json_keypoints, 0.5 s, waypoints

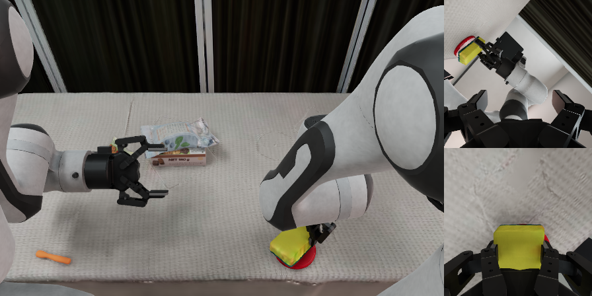R 297 -193 39, -12 -3 -99, -68 -73 10, 47. L 351 111 191, 4 -100 0, 70 3 72, 85. Camera -112 -25 837, 63 2 -77, 3 -100 0
{"right": {"points": [310.9, -189.8, 157.7, 319.5, -168.7, 35.2, 273.9, -217.7, 42.0]}, "left": {"points": [346.1, 230.5, 190.9, 387.0, 112.0, 228.8, 314.0, 109.1, 153.8]}}

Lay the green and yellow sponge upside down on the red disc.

{"right": {"points": [311.1, -188.6, 158.1, 332.5, -154.4, 33.5, 261.6, -231.1, 44.5]}, "left": {"points": [345.4, 230.7, 190.3, 386.8, 112.5, 228.8, 314.0, 109.0, 153.3]}}
